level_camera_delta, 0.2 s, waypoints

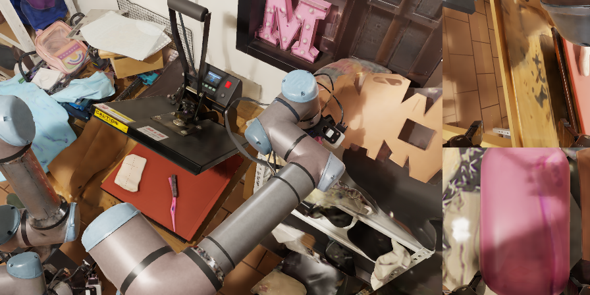R 259 950 581, 29 96 7, 90 -29 32, 87. L -378 1249 339, 33 66 67, 50 -73 47, 87. Camera 1318, 0 85 52, 100 0 0

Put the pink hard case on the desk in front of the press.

R499500504500500500501 L500500500500500500501
